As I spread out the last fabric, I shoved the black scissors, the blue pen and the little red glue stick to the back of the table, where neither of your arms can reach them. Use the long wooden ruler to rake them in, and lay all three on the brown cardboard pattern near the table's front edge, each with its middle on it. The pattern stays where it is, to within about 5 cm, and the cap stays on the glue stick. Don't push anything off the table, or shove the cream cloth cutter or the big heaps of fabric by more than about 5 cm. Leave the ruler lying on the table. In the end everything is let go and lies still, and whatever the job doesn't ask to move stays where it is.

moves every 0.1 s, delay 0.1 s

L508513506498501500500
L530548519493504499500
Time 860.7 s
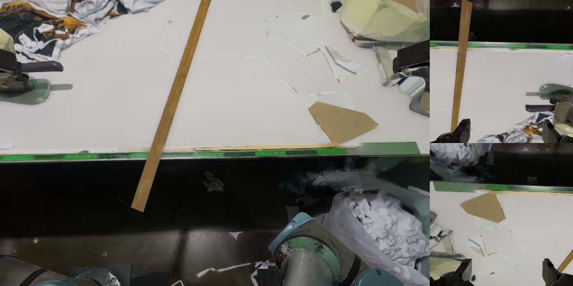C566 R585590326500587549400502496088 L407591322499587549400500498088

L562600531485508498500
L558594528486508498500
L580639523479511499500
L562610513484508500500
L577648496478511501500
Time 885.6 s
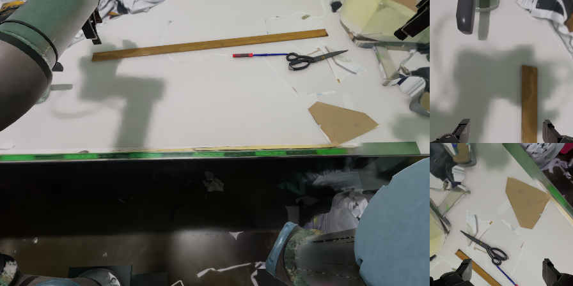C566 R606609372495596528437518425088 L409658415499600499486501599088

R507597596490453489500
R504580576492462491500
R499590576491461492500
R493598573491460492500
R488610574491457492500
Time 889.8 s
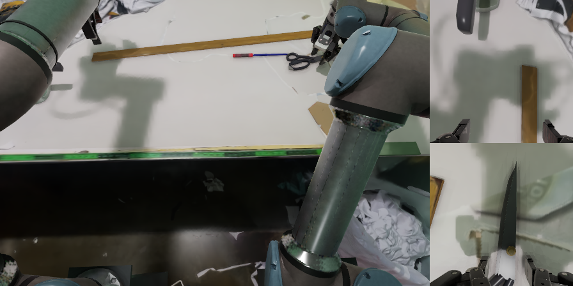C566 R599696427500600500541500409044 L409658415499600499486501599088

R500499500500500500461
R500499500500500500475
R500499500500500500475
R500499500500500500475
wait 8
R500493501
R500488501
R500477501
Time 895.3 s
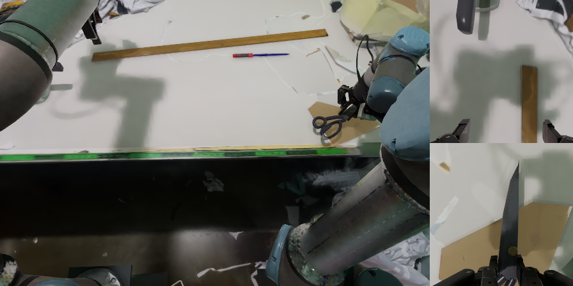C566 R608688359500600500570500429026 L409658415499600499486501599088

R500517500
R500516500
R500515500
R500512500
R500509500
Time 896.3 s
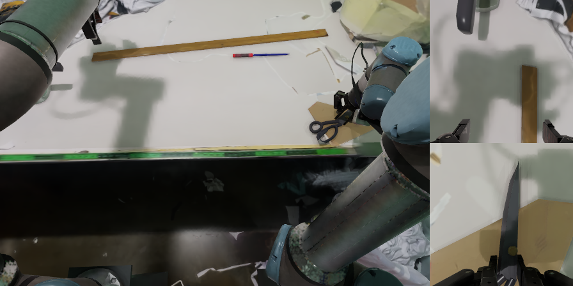C566 R608695359500600500570500429034 L409658415499600499486501599088

R500486500
R500476500500500500486
R500467501501500500486
R500468501501500500486
R500471501
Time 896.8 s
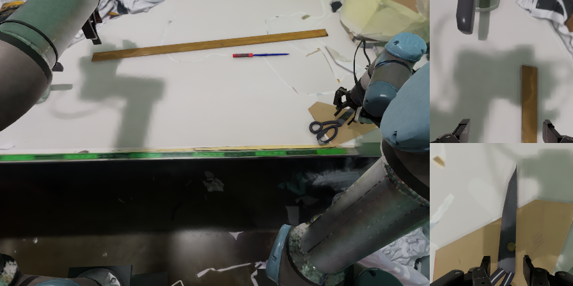C566 R607691359500600500570500429041 L409658415499600499486501599088

R500479501501500500494
R501486501
R501492501
R501495501
R501496501
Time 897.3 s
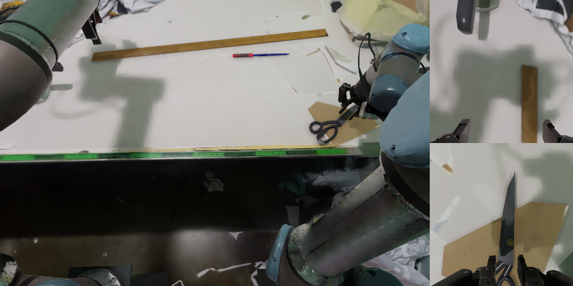C566 R607685359500600500570500429030 L409658415499600499486501599088

R500497501
R500498501
hold
hold
hold
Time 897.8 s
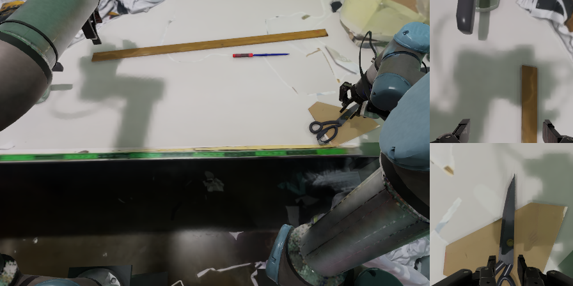C566 R608684359500600501570501429030 L409658415499600499486501599088

hold
R499501503
R498500512499503500500
R495498526499506500500
R490497542499510500500
R485495559500514500500
R477494574500518500500
R468494586500522500500
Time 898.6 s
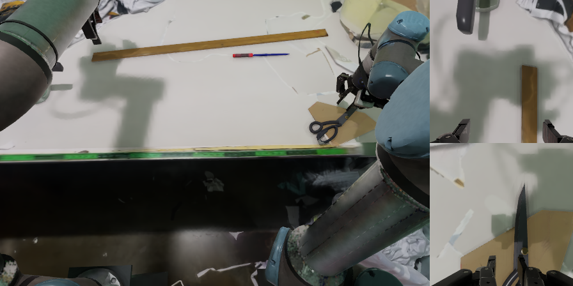C566 R606683369500600500565500424030 L409658415499600499486501599088

R459496595500524500500
R448498600500526500500
R439500602500527500500
R430502599499528500500
R423505594499528500500
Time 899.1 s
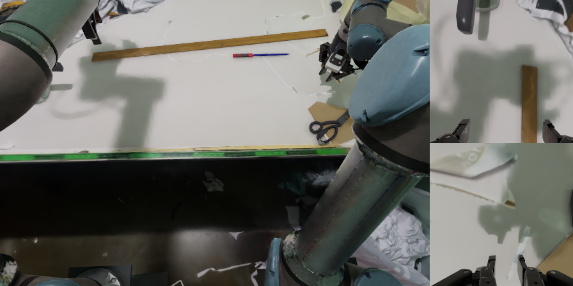C566 R593682397500600501544501410030 L409658415499600499486501599088

R419507586499527500500
R418509576500525500500
R421510565500523500500
R428510553500520500500
R439509541500516500500
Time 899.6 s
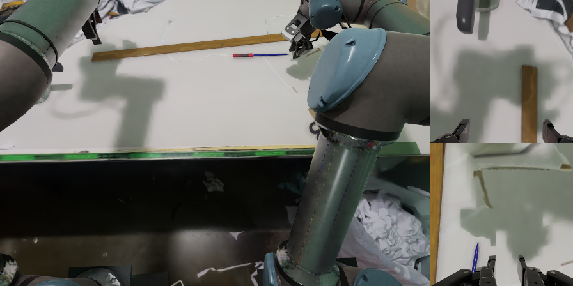C566 R569683423500600501518501402030 L409658415499600499486501599088

R455507528500512500500
R470506517500508500500
R483504509500505500500
R491503505
R496503502
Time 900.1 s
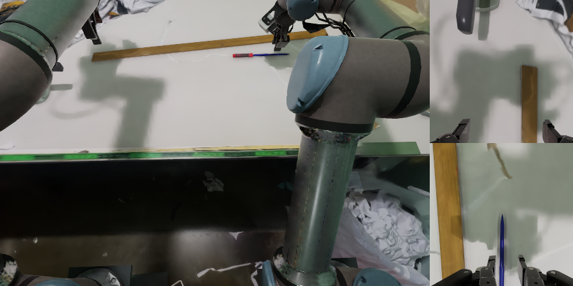C566 R557685431500600501506501400030 L409658415499600499486501599088

R498502501
R499502500
hold
hold
hold
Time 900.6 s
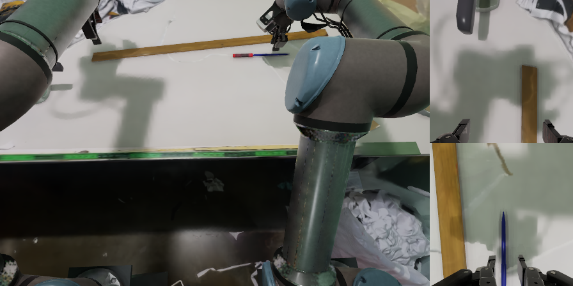C566 R556685431500600501505501400030 L409658415499600499486501599088

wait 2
R500506500
R500512501
R500517502500499500500
R500517502
R500519502
R500521502
R500518501
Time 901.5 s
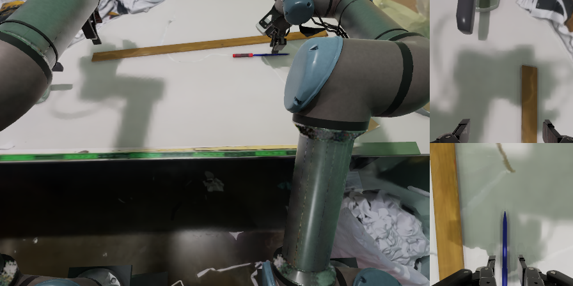C566 R556689432500600501505501400030 L409658415499600499486501599088

R499517501
R499516501
R499513500
R499511500
R500508500
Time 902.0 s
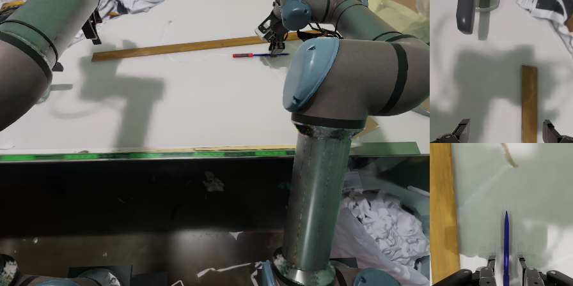C566 R556694432500600501506501400030 L409658415499600499486501599088

R500505500
R500503500
R500502500
R500501500500500500470
R500501500500500500470
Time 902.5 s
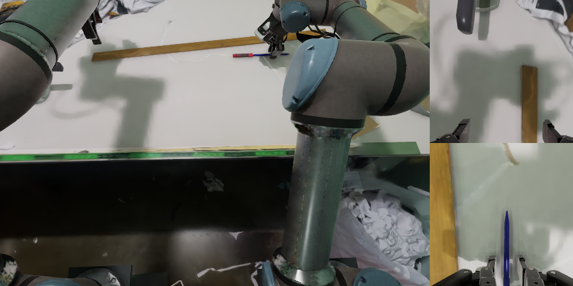C566 R555696432500600501506501400030 L409658415499600499486501599088

R500500500500500500470
hold
R500499500500500500479
R500499500500500500493
R500499500500500500493
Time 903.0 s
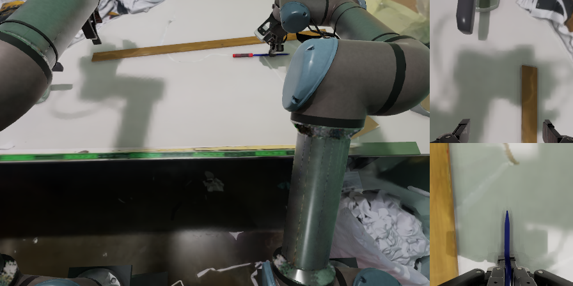C566 R555696432500600501506501400008 L409658415499600499486501599088

R500499500500500500493
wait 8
R500494500
R500488500
R500477500
R500468500
R500469501
R500472501
R500480501
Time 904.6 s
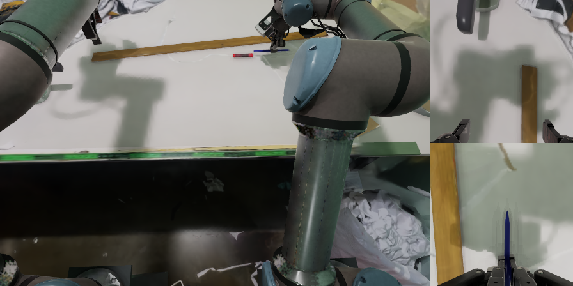C566 R555690432500600501506501400008 L409658415499600499486501599088

R500488500
R500493500
R500496500
hold
hold
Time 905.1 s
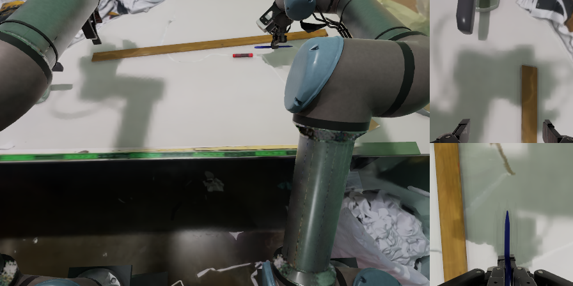C566 R555686432500600501506501400008 L409658415499600499486501599088

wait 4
R503500498
R511500491500498500493
R523499481500497500493
R538498467499495500493
R551498452499494500493
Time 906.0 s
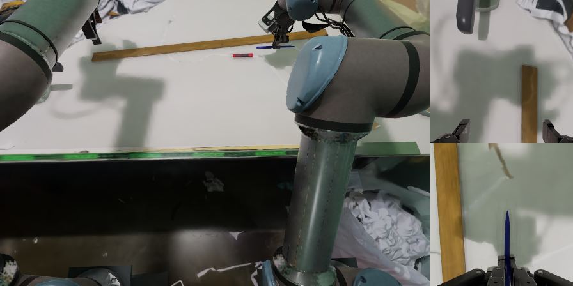C566 R558685430500600501507501400008 L409658415499600499486501599088

R560498437499492500493
R566499423500491500493
R567500410500490500493
R564502400500490500493
R558505393500490500493
